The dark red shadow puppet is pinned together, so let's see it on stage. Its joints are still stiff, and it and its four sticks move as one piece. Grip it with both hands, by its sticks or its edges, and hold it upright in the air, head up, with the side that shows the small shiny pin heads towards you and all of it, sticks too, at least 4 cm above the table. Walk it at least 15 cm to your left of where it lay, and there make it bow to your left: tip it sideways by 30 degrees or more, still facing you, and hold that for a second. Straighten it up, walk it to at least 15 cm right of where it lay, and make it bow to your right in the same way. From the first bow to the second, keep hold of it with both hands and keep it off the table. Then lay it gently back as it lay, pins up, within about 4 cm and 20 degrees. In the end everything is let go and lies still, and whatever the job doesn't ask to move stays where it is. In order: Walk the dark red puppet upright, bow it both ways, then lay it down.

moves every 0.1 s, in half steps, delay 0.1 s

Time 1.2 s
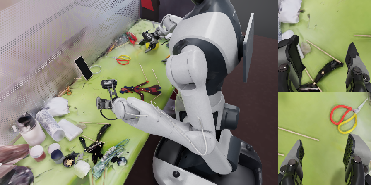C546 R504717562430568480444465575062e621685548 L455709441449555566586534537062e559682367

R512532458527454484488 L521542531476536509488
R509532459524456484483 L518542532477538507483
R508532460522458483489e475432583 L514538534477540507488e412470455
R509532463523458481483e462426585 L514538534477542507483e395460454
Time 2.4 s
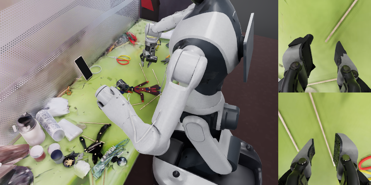C546 R510737538485594469401483497031e592652580 L466733458507583555570535438031e506666360

R496520483503476483500 L499530509482546498500
R495516490504478486500 L499526509484542499500
R497514486500480488500 L496522510487538499500
R498514492499484490500 L500518512489534498500
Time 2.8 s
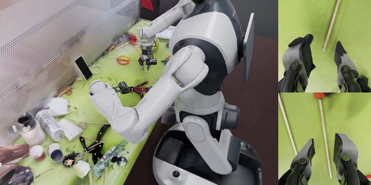C546 R511741535500595467402494482031e577645580 L468739460524588541548526416031e490657369

R500514493499488490500 L498516508491530499500
R499510494498490492500 L499512506494522499500
R499508494499492494500 L499510506497516498500e469472535
R497504498 L498506503498512499500e474470526
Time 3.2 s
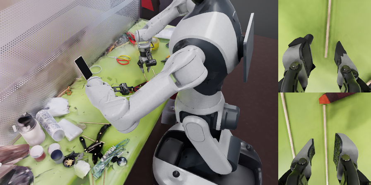C546 R511743533508594466403499475031e569641578 L468742461532589533534522409031e483654377

R499504497499496497500e472472492 L497504498497508501500
Re475472494
R499498506
R497498501
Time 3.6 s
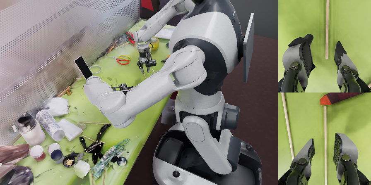C546 R511744533510594466404500473031e565639577 L468742461533589531531521407031e481651379

hold
hold
R500504500 L499504502
R500510500 L499508502
R502512501 L502510501
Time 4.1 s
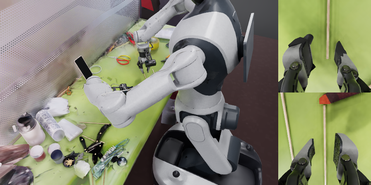C546 R511744533509594466404500473031e564638577 L468743461533589531531521407031e481651380

R503510499e479478492 L503508499e492488509
R501510498e475470491 L503510499e488484512
R501508506 L497510498
R501510503 L497512501
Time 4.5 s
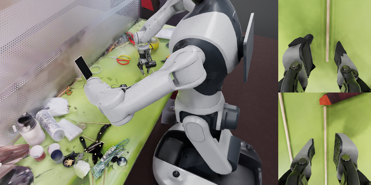C546 R511747533510594466404500473031e561636576 L468745462533589531531521407031e480650381

R500508500 L500508500
R500508500e479480489 L503508499
R503510499e475476487 L503512499e493490512
R501512506 L504516498498502499500e491488515
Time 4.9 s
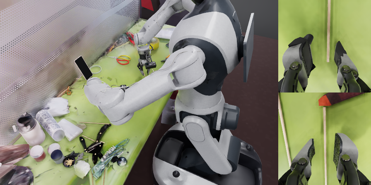C546 R511748533510593466404500473031e559635575 L468746462533589532531522407031e479650382

R499508502 L498508496
R500508500 L498506499
R503510499e485490491 L500508500
R503510499e481488488 L500506500
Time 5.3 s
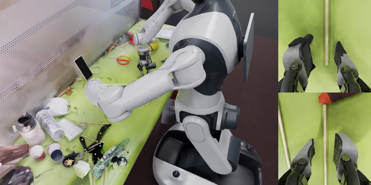C546 R511750533509593465404500474031e557633573 L468748462533589531530521407031e478648384

R501506503 L503504499e494488506
R497506501 L504504498e491486506
R497506501
R500508500
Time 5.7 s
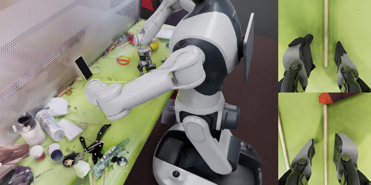C546 R511751533510593466404500473030e555632572 L468749462534589530530520407031e477647385

R500500500
hold
hold
hold
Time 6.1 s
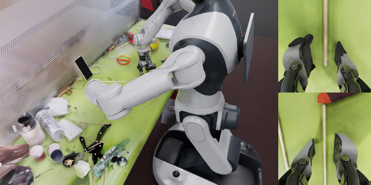C546 R511751533510593466404500473030e555633572 L468749462534589530530520407031e477647385

R500502500500500500480 L500502500500500500480
R500504500500500500480 L500502500500500500480
R500504500500500500477 L501504498500500500477
R501504498500500500488 L499504497500500500487
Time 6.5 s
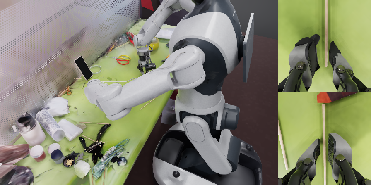C546 R511751533509594466404500473004e554632572 L468749462534589531530521407004e477647385

Re488490493
Re488490493 Le495492504
Le495492504
hold
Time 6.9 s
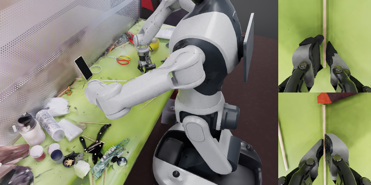C546 R510751533509594466404500473002e553631571 L468749462534589531530521407003e477646385

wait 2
R503498499 L499498497
R503494499 L499494497
R503482499 L498482499
R500474500 L497472501
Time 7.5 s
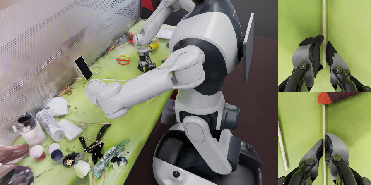C546 R511750533510594466404500473002e554630572 L469748461534589530529520407003e477645385

R496464502501500506499e507464504 L492460502503500507498
R493460503504502509499e514456508 L491454504505500510498e498464473
R488450509510502522499 L481442507511500523498e504456460
R479444511515502533499 L474434512517502534498
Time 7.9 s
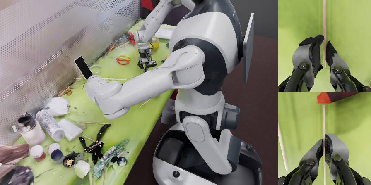C546 R509743534501596470404493473002e558623574 L467740462526591533527526407003e477640380

R473432514516504538499 L462418519519504538498
R465424518518506544499 L451406526520506543498
R456418522517508545499 L438392532521508546498
R451416522515510544499 L434386535520510548498
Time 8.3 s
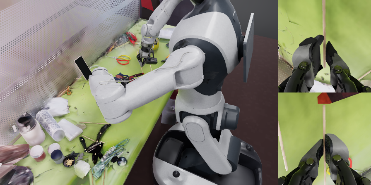C546 R499726539467593486410464474002e571616579 L456720468497588547510547412003e480632370

R444416526514510546499e566500522 L429378539518510547498
R442416525512510545499e558510520 L430376537517508545498
R439420526510512544499 L432374538514508546498
R438422525510510544499 L434372539514510546498
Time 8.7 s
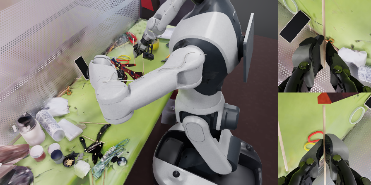C546 R489712544441581497422442475002e579615582 L444699475476580555490555417003e481626367

R435426526509510546499 L436370538511510547498
R435428526507510546499 L442370537511510547498
R435436526504508547499e506530506 L450370535508508547498
R432440526506508548499e495536504 L455372535507508549498
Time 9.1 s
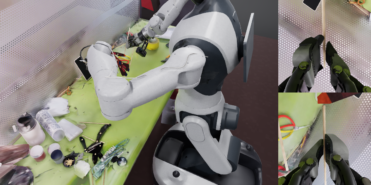C546 R474697549417556506445421475002e581618583 L431674482455564563466553422003e481622367

R433450525503508549499 L467378534505508550498e496490507
R434458520501506548499 L477384530505506550498e496494507
R441470515500502542499 L490406524503504544498
R448480512500500538499 L498422518501502540498
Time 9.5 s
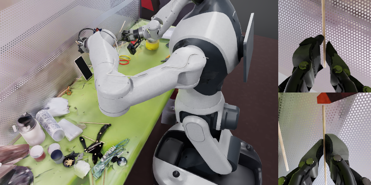C546 R461686554404524511474407475002e577624582 L425651488439543566446539425003e480619368

R465490507500500526499 L504448512501502529498
R478498501499500516499 L505470508501502517498
R489500498500500507499 L502486504500500507498
R498502496 L502494501
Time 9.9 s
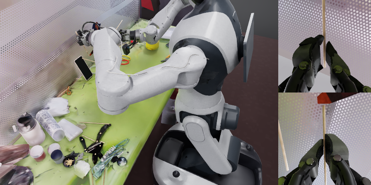C546 R456685556401510511487404475002e572628581 L425644489434534567441531426003e480618369

L502496501
L502496501
L502496501
L502496501
L502496501
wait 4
R490498489 L495498490
R482498480 L488498478
